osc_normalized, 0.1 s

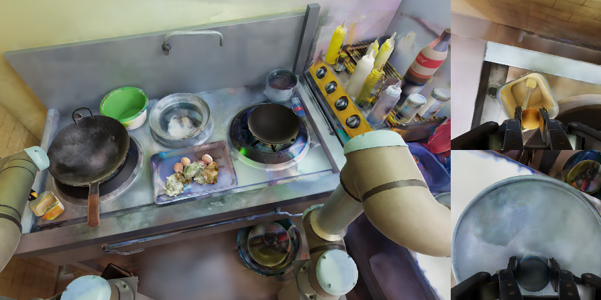R 102 -860 236, 0 0 -100, 87 50 0, 41. L 381 680 158, 0 0 -100, 95 30 0, 23. Camera -121 -46 1085, 56 -3 -83, -9 -100 -2

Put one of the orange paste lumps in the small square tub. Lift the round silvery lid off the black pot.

[-0.067, -0.064, -0.105, 0.000, 0.000, 0.000, 0.29, 0.000, 0.000, 0.000, 0.000, 0.000, 0.000, 0.48]
